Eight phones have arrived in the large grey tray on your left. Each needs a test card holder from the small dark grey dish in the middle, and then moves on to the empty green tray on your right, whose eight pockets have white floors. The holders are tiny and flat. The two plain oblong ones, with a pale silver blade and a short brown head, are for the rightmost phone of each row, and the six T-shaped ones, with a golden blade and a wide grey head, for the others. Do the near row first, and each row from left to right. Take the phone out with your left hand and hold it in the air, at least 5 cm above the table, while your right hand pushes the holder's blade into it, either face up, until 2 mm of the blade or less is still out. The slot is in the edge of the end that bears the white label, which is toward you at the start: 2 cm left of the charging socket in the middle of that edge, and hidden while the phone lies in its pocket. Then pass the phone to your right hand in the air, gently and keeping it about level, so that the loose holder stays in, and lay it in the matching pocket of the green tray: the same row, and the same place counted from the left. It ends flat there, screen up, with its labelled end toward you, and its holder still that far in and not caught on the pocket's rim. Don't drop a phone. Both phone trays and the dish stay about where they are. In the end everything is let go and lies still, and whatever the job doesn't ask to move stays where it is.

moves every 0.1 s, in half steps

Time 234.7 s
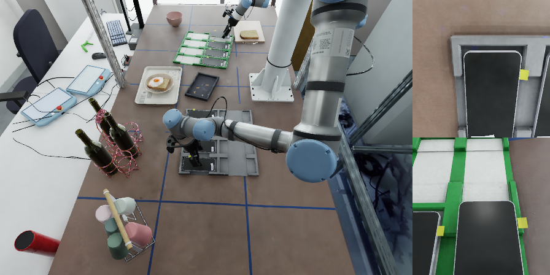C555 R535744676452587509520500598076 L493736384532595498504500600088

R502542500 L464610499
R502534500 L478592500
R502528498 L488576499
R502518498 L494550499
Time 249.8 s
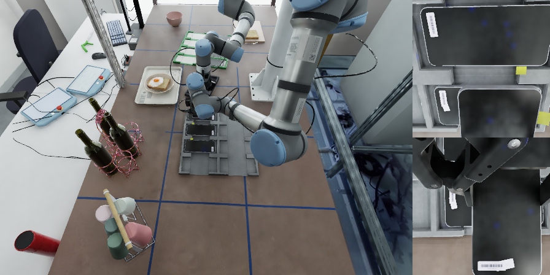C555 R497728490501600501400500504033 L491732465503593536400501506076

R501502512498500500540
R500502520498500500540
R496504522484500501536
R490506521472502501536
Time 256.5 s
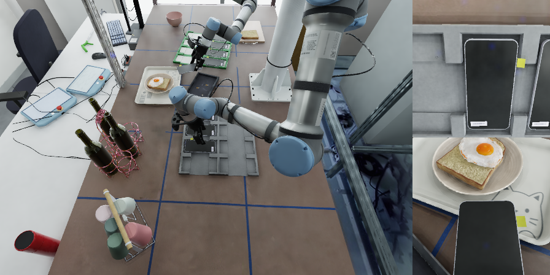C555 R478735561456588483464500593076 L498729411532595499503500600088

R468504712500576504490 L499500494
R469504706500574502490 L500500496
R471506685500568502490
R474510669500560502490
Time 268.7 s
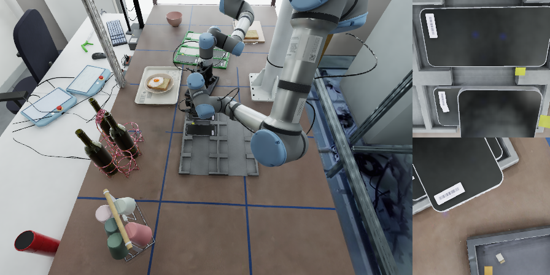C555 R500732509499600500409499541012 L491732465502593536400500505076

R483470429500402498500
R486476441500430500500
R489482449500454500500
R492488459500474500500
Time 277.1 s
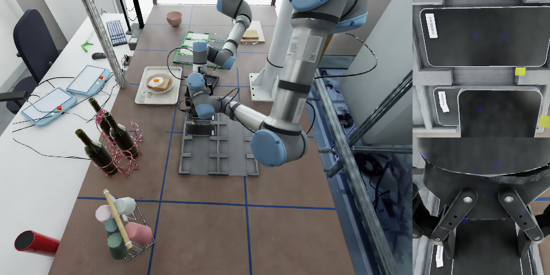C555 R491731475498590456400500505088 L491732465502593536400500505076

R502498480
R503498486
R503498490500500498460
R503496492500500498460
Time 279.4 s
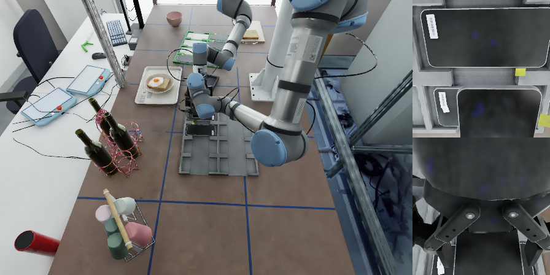C555 R492731472499590456400501505076 L491731465502593536400500505088

R497500510500502500490 L502450478500510500500
R496502522500506500490 L502430462500520500500
R493504553500516500490 L509444449498548500500
R490506581500524500490 L515460440498574500500
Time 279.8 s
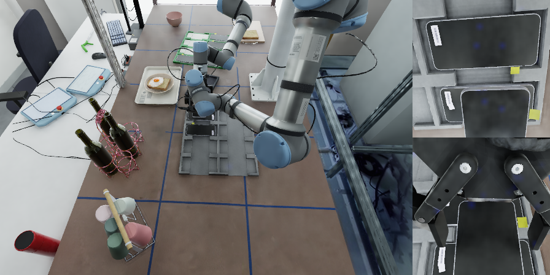C555 R492730473498590455400501506076 L491726462504593535401500511088

R483506622498538502490 L520486430498606500500
R478508657498548502490 L525504423498630500500
R475508687498558502490 L527516419498646502500
R475508709498564502490 L528524415498658502500
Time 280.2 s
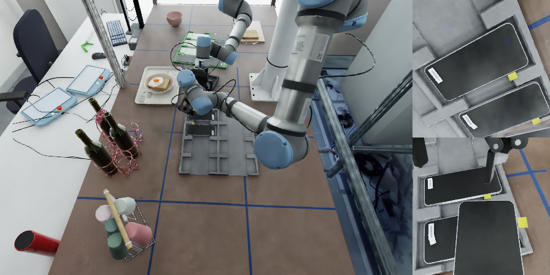C555 R490732491489589456403501525076 L494724454519594528418500557088

R474506721498568500490 L528526415498660502500
R473506729498570500490 L530528413498664502500
R472506734498570502490 L529524419500654500500
R472506734500570502490 L527522423500644500500
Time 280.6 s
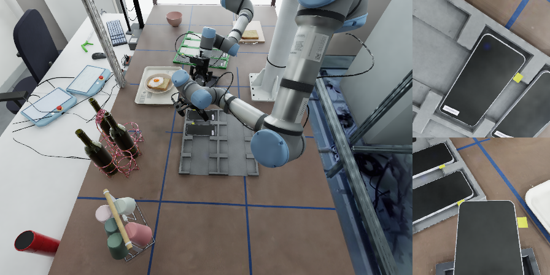C555 R488733517477589460414501551076 L496727446529595513457500590088

R472506734500572502490 L524518435500620498500
R474506733500572502490 L519514450500594498500
R474506735500572502490 L513508467500562498500
R474506735498572502490 L508504481500536500500
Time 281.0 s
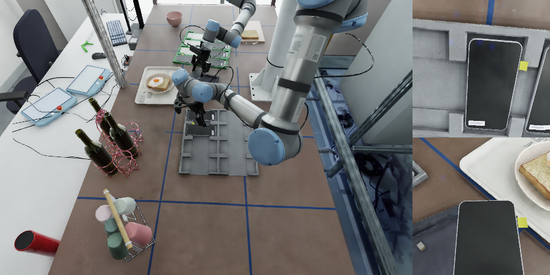C555 R485734545466589469433500574076 L499729439532595500498500600088

R474504735498572502490 L503502490500520500500
R474504735498572502490 L502502496500510500500
R474506735500572502490
R476506735500572504490
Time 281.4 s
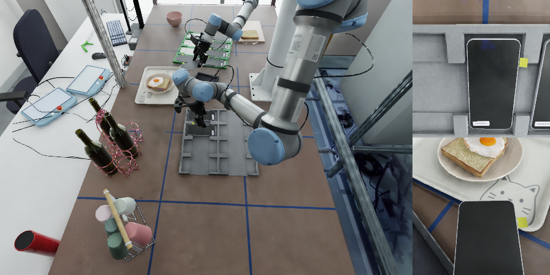C555 R482735573458588480458501591076 L499729438532595498504500600088

R476506735500572504490
R476506735500572504490
R477506729500570504490
R477506725500568502490
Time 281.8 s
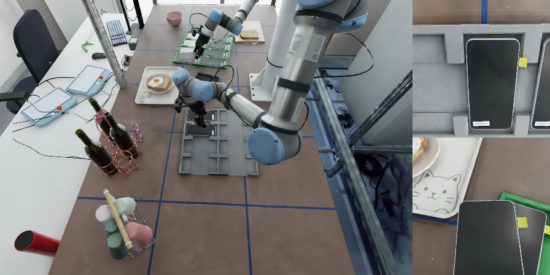C555 R480736600453588494486500599076 L499729438532595498505500600088

R479508705500562502490
R481510687500556502490
R484518654500546502490
R486526628500538502490
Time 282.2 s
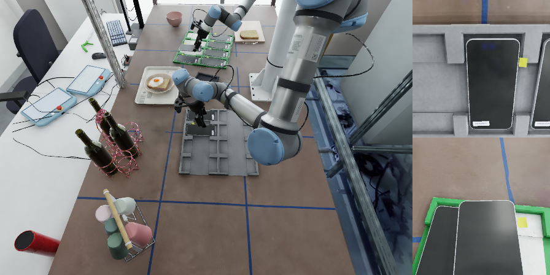C555 R478737622452588505510500599076 L499729438532595498504501600088

R490530591500526502490
R492534563502518502490
R494526539502510502490
R494518523502506500490
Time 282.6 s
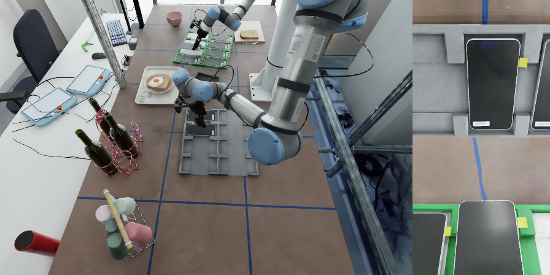C555 R477740631452587509519500598076 L499729438532595498504501600088

R495512514
R497506508
R497504506
R499502506
R499502506
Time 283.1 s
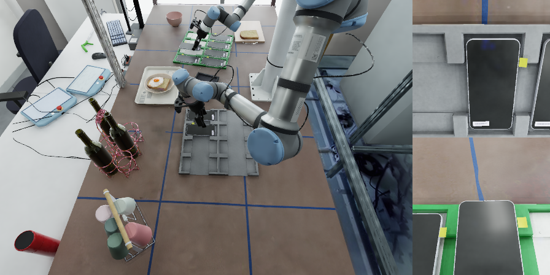C555 R477741632452587510519500598076 L499729438532595498504500600088

R500502504
hold
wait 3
R500508500 L492512501
R502516500498500500490 L484526501
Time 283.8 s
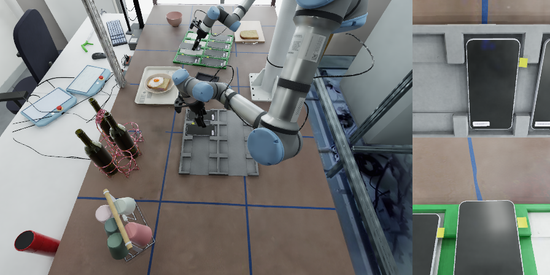C555 R476742632453588510520499598076 L499730438532595498504500600088

R502530498 L466560501
R504542496494500501490 L450590503500500502500
R503544494 L452606504
R502540496 L460612504
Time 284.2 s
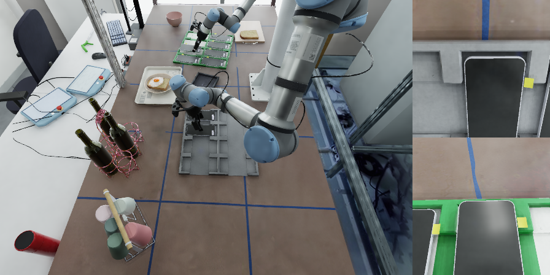C555 R477746633453588509520501598076 L494739438532595498504500600088

R502532496 L474596502
R502526496 L486578501
R500518496 L492552501
R500510496 L496532502
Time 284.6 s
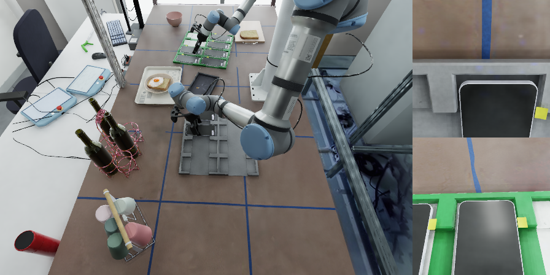C555 R477749633453588508520502598076 L492748438532595498504500600088

R500506496 L498516502
R499502494 L500508502
R499502494500500500514 L500504502500500500460
R499500494500500500512 L500502502500500500460
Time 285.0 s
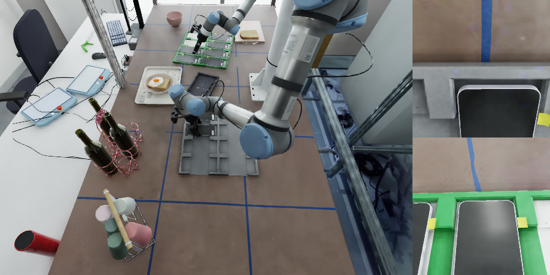C555 R477750633453588508520502598076 L491750438532595498504500600088

R500500496500500500512 L500502502500500500460
R500500498500500500512
R500500500500500500511 L502500500500500500460
L500500500500500500460
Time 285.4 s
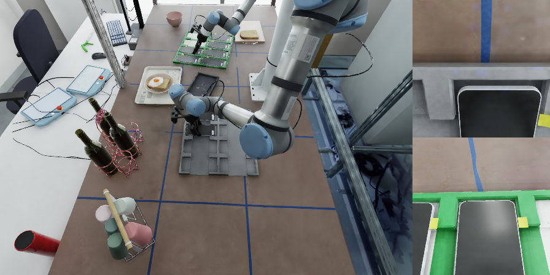C555 R477750632453588508520502598088 L491750439531595498504501600076

L500498500500500500460
R500488502 L500486500
R500474502 L500474500
R501442494 L500438502500498500490
R501412486 L500404502500494500490
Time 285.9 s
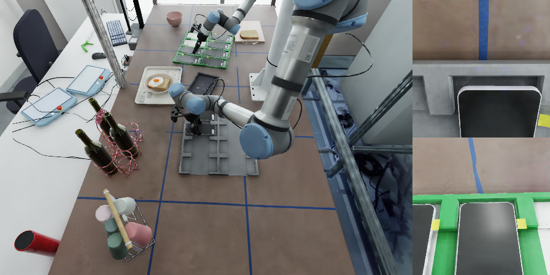C555 R477747632453588508520502598088 L492747439532595498504501600076

R506410455499500494500 L499392510500476500490
R509416427499500490500 L500390522500458500490
R515438380496498482460 L500416540500424498490
R519458340496498478460 L501442558500398498490
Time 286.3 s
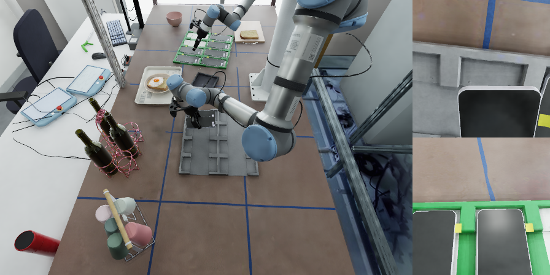C555 R478738624456589508520501598088 L491735442531595503487501599076

R524474307494496474460 L501464572502374496490
R530484284493496471490 L500478582502358496490
R533490272493496471460 L500486586504350496490
R535494268495496468460 L500494588504344496490
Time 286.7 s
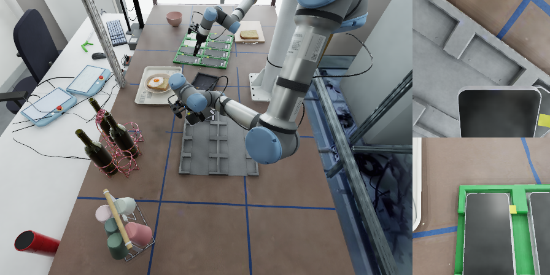C555 R481735599466594505519501598047 L491732451526595519441500580076

R534494266495498468471 L500496586506348495490
R534494264495498468471 L500498584506350495490
R534494264495498468482 L499498576506366497490
R534494264495496468500 L500496568506380497490
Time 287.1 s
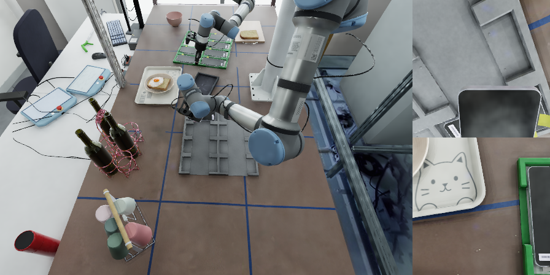C555 R484735571478598503518501598018 L491733459514594530409500541076

R535494268495496468500 L501496554506404497490
R533494272495496468500 L500494542506430497490
R531498292495496470500 L500494526504456500490
R529502313496498474500 L501496514502476500490
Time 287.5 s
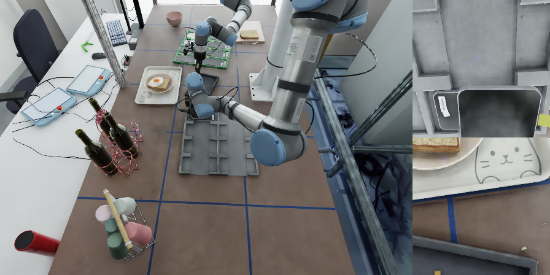C555 R488735544491600501517500599018 L491732465504594535400501508076

R522524353496498478500 L501496506502488500490
R518544390499498484500
R513552428499498490500
R508550457499500494500
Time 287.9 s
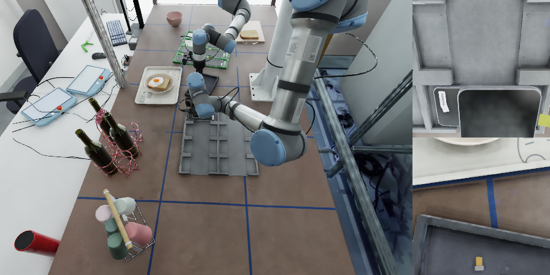C555 R490739530498600501516500599018 L491732465502593535400501505076

R506536475
R505524487
R503512492
R503506494
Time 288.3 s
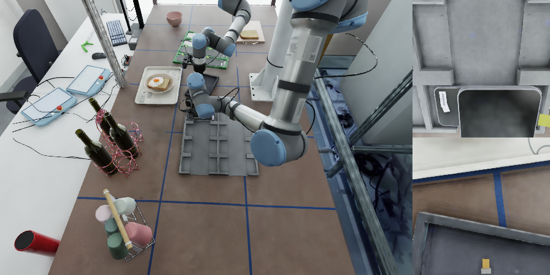C555 R490743528498600501516499599018 L491732465502593536400501505076

R504502496
R502500496
hold
hold
hold
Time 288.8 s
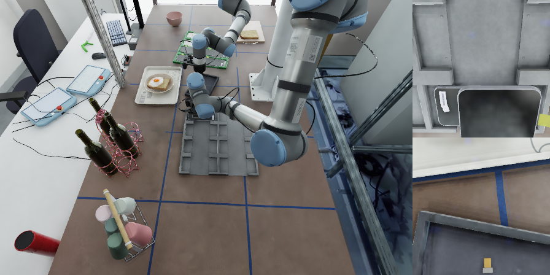C555 R490743528499600501516500599018 L491732465502593536400501505076

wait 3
R498512502500496500500
R498524502
R498534502500494500500
R500538502
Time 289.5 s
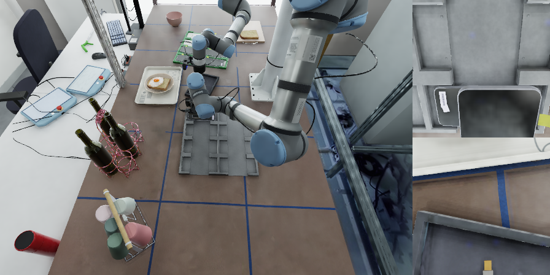C555 R490745528499600500515500599018 L491732465502593536400501505076

R500532502
R500526500
R500518500
R500510500
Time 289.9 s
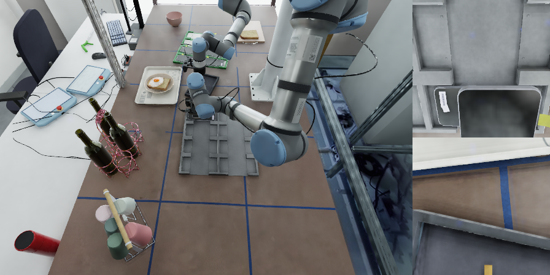C555 R490748528499600500514500599018 L491732465502593536400501505076

R500506500
hold
hold
hold
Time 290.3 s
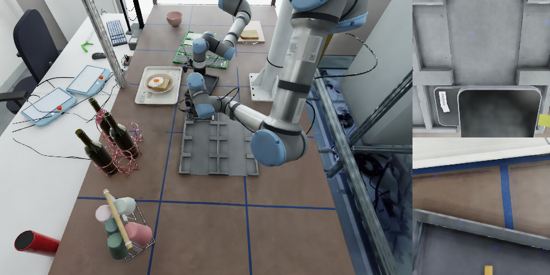C555 R490749528499600500513500599018 L491732465502593536400501505076

hold
hold
R500500500500500500493
R500500500500500500493
R500500500500500500493
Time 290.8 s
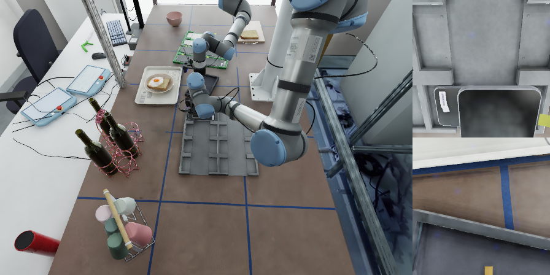C555 R490749528499600500513500599016 L491732465502593536400501505076

hold
R503494506
R503494506
R503496506
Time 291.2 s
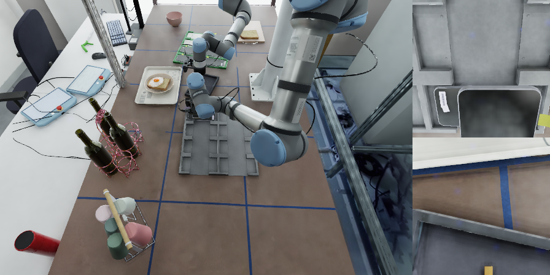C555 R490748528499600500513500599011 L491732465502593536400501505076

R503496506
R500498504
R500500504
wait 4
R500488500
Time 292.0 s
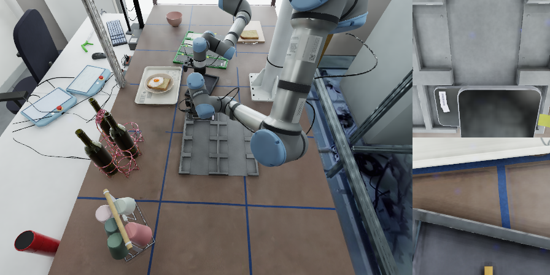C555 R491748528499600500513500599011 L491732465502593536400501505076

R500478500
R502456496500492500500
R501438492500484500500
R506438475500456500500
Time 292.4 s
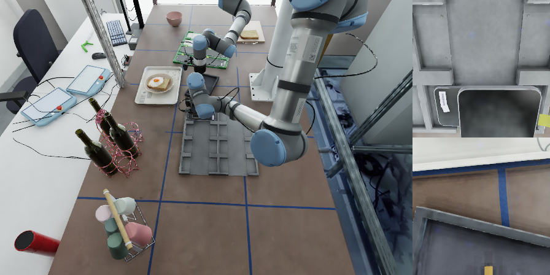C555 R491745528499600500512500599011 L491732465502593536400501505076

R511442463500432498500
R515448442500400498500
R519452428500378498500
R525456419500362498500
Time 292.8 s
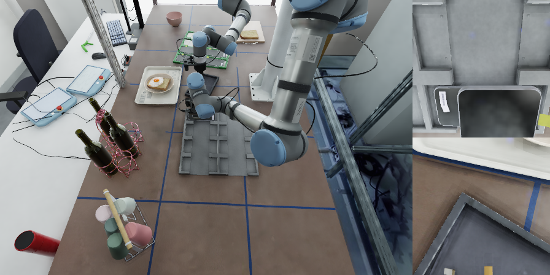C555 R492737523499600500474500597011 L491732465502593536400501505076

R530460413500352498500
R530462413500348498500
R530462413500348500500
R526464417500356500500
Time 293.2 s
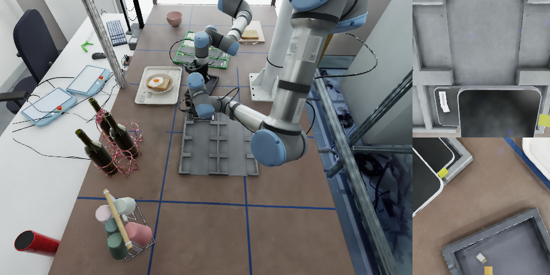C555 R495732513500600500422500563011 L491732465502593536400501505076

R525466423500366500500
R520472432502388500500
R517476440502406500500
R511484449502434500500
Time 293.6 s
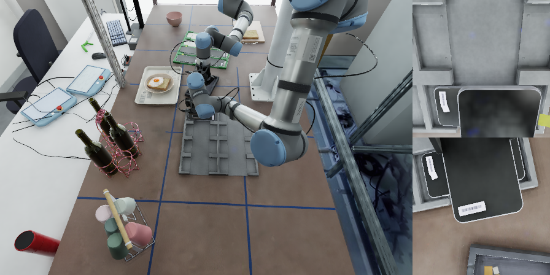C555 R497729505500600500402500518011 L491732465502593536400501505076

R508490455500458500500
R505494463500476500500
R503498470500488500500
R501498472500494502500
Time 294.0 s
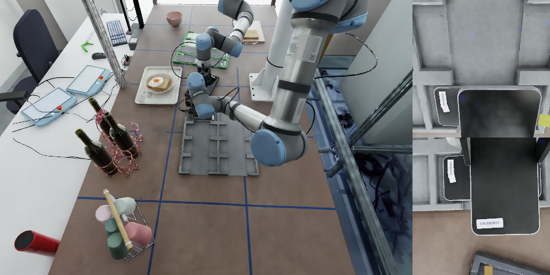C555 R498728501500600500400500505011 L491732465502593536400501505076

R502500476
R502500480
R503500486
R501500490
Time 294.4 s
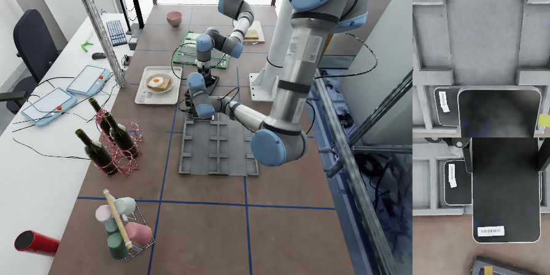C555 R498728499500600501400500504011 L491732465502593536400501505076

R501500492
R501500494
R501500494
R502500496
R502500496
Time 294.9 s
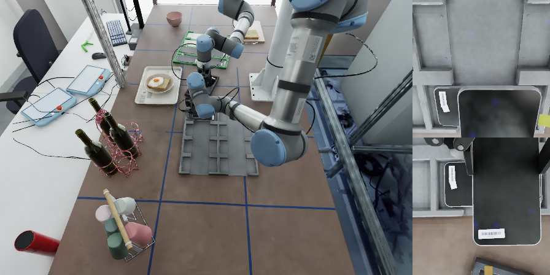C555 R498728498500600501400500504011 L491732465502593536400501505076

hold
hold
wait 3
R498502498
R495506494
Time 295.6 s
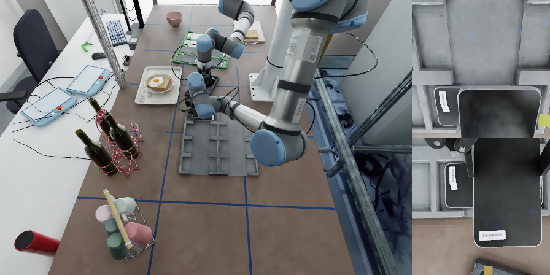C555 R498728498499600500400499504011 L491732465502593536400501505076

R497506490
R497504486
R499502484
R499500484
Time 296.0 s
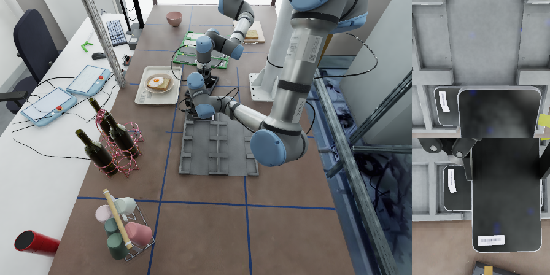C555 R497728497500600501400500504011 L491732465502593536400501505076

R499500488
R499500492
R499500494
hold
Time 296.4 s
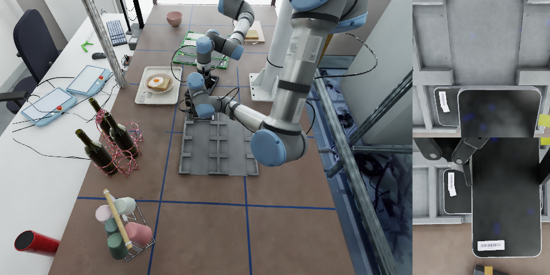C555 R497728495500600501400500504011 L491732465502593536400501505076

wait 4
R500500498
R500500496
R499500494
R499500492
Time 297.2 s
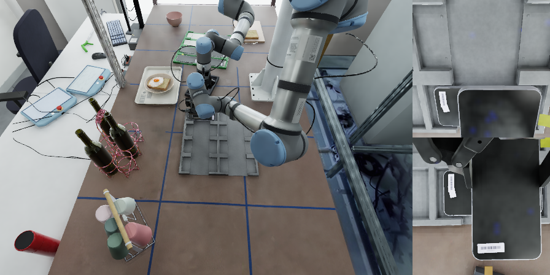C555 R497728495500600500400500504012 L491732465502593536400501505076

R499500490
R499500488
R499500488
R499500488
